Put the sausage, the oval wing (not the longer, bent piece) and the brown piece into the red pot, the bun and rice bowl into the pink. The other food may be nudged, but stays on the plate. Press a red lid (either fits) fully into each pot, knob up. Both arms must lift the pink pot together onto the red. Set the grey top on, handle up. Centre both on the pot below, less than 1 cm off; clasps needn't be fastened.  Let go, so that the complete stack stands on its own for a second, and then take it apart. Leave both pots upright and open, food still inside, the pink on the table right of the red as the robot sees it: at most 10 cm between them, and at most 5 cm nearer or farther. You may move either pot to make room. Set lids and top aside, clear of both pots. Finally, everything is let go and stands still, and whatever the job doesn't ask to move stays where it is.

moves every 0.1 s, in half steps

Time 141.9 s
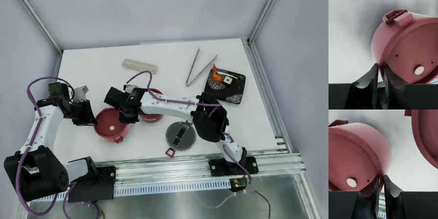C562 R452694338469590532595531504009 L418694339528589535595468505012

R504364500 L509362487
R528374508 L532372494494496498490
R547386517 L554384503492496497490
R574408529494496498492 L579406519490496497490
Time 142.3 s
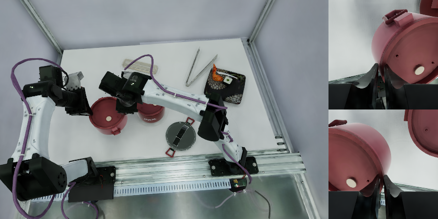C562 R454677340470589534595531503009 L420677341526589537596471503012

R590414536496494498492 L596418528490494493490
R601420543498492500492 L610426535493492490490
R605422547500490502492 L614430539495490490490
R605434551502490504492 L613442543495488492490
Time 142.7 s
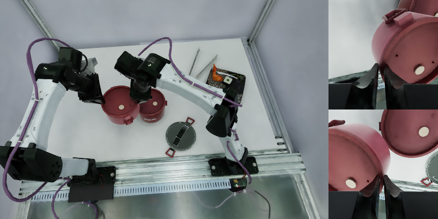C562 R470667349473591531596528501009 L436666350526590534596472502011

R605446553502490506492 L613454545494488494490
R603464555504490506492 L611470547496488494490
R601474557503490508492 L609482549498488496490
R583500551505490508492 L593508544500488496490
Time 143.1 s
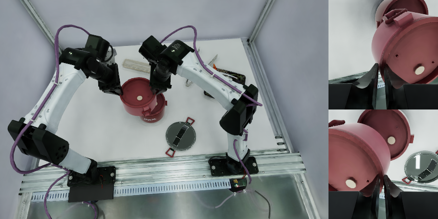C562 R486665356474592529596527500009 L452665357527591531595470503011

R569520551509490511492 L577528543502488498490
R536514536511490511492 L544520529504490498490
R510496525513490511492 L521504519506490498490
R495476520513492511492 L503488512508490499490
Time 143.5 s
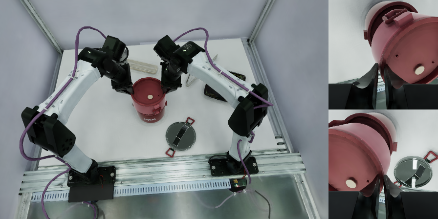C562 R496671361474593527596527500009 L462670362527592530595471505011

R491472513513492511492 L499482508508492499490
R491472511511492509492 L500482506506492498490
R491472509511494509492 L500482506506492498490
R493472510511494509492 L500482506506494498490
R493472510511494509492 L500482506506494498490
R493472510511494509492 L500482506506494498490
R493472510511494509492 L500482504506494498490
R493472510511494509492 L500482506506494498490
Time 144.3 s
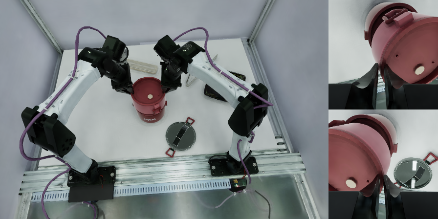C562 R496671362473592528596527501009 L462670362526592530595471505011

R493474508509494509492 L500482504506494498490
R493474508509494509492 L502482504506494498490
R493474508509494509492 L502482504506494498490
R494474506509496509492 L502482504506494498490
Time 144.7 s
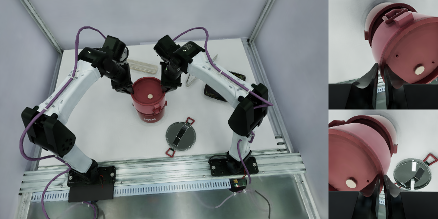C562 R496671362473592528596527502009 L462670362526592530595471506011

R494474506509496509492 L502482504506496498490
R494474506507496509492 L502482504506496498490
R494474506507496509492 L502482504506496498490
R494474506507496509492 L502482504506496498490
R494474506507496509492 L502482504506496498490
R494474506507496509492 L502482504506496498490
R494474506507496509492 L502482504506496498490
R494476504507498509492 L502484504506496498490
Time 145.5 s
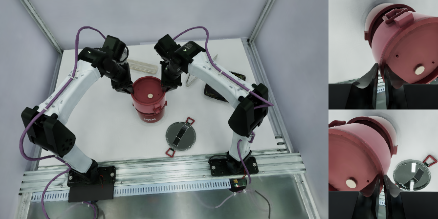C562 R496670363472592529596528504009 L462670362526591531595471507011

R494478502506498506492 L500484504506498498490
R494482502506498506492 L500488502
R494484502504500506492 L500490502
R494484502504500506492 L500490502
R494488506504500506492 L500494506
R493494508504500506492 L497496510
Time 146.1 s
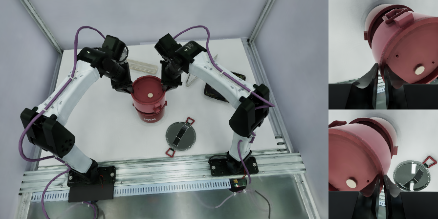C562 R496669363472591530596528505009 L462669362526591532595470508011

R493498512504500506492 L497498514
R493502516502500506492 L497502516
R495508512 L499506512
R495514510 L501512508
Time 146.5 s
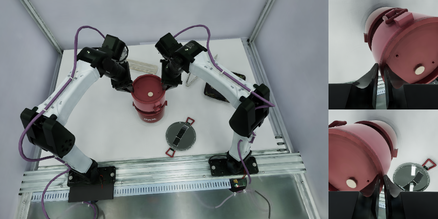C562 R496669365471590532595529506009 L462669363525591534595471508011

R496520506 L502518504
R498522502 L504520502
R498522502 L504522500
R498522502 L504522500
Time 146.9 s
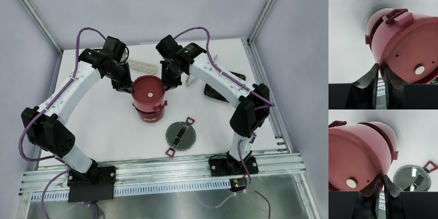C562 R495671365470590531595530506009 L461671364524591534595471508011

R500520500 L504522500
R498520500 L502520500
R498520500 L502520500
R498518498 L502518498
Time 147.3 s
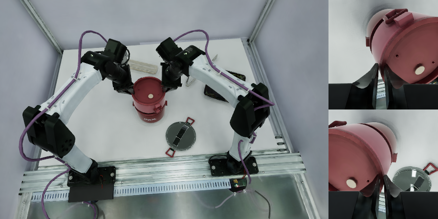C562 R496675365470590531595530506009 L462675364524591534595471508011

R498512498 L502512498
R498506498 L502506496
hold
L502502496
hold
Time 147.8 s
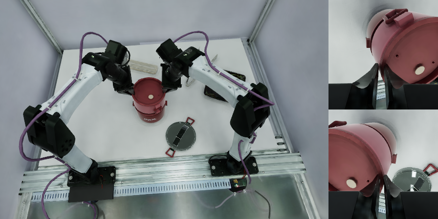C562 R496676365470590531595530506009 L462676364524591534595471508011

hold
hold
hold
L502500496
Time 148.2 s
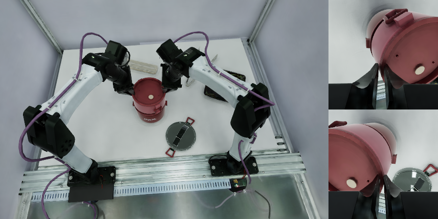C562 R496676365470590532595530506009 L462676364525591534595471508011

hold
hold
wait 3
R496502498 L500500498
R494504498 L498502498
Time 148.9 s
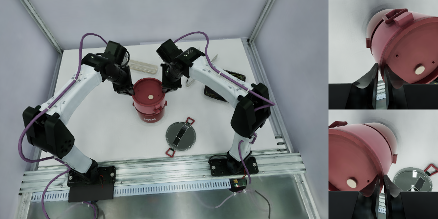C562 R495676365469590531595531505009 L461676364525591534595471508011

R494510498 L498508498
R496514498 L498512498
R496518500 L498514498
R496516502 L498512500
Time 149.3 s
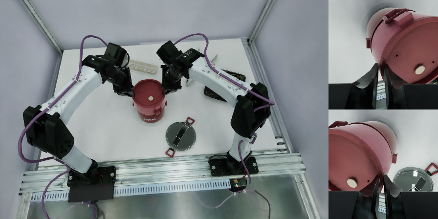C562 R495678365469590530595531505009 L461678363526591533595470508011

R496514502 L500510502
R496516504 L500512502
R496520504 L500516502
R496524504 L498520500
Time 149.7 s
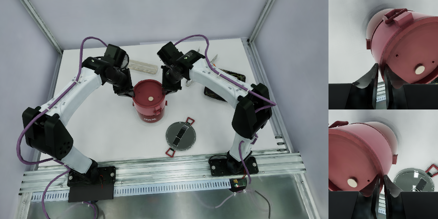C562 R495678365468590531595532505009 L461679363527590534595469507011

R496528502 L498524500
R498532502 L500528500
R498536504 L500532500
R500500500500500500492 L500500500500500500490
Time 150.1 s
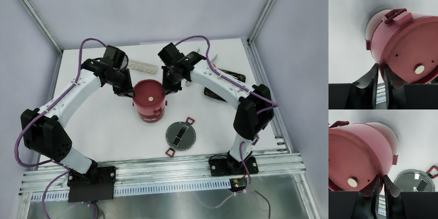C562 R495678365467589532594533505009 L461679363528589536595468506011

hold
hold
hold
R500502500500500500522
R500502500500500500522
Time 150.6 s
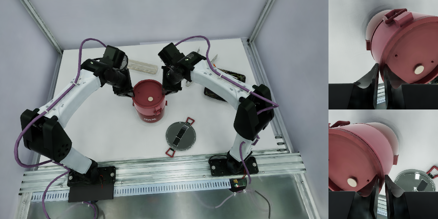C562 R495678364465588532594535506020 L461679363528589536594468506009

R500502500500500498518 L500502500500500500491
R508508503500502494500 L498504500500498502493
R512514503499502490500 L498504502500498502493
R512516503499502490500 L498504502500498502493
R512516503499502490500 L498504502
R512496503499502490500 L498504502
R512478503499502490500 L498502502
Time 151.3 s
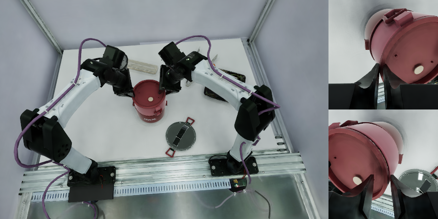C562 R494677364463587532593537506030 L462679363529589536594467505008

R512460503501502490500 L498504502500498502523
R512456503499502490500 L498504502500498502523
R516482501497502488500 L498504502500498502520
R522512495491502481500 L496504504
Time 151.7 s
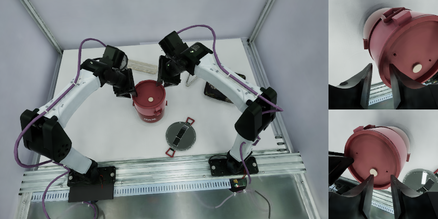C562 R492664365458583536590542508030 L462678363530589535594466505030

R555528492491502477500 L494504504500496506500
R585522489496502476500 L494504504502496506500
R627518490504500472500 L494486506502496506500
R661514482510496471500 L492466505502496506500
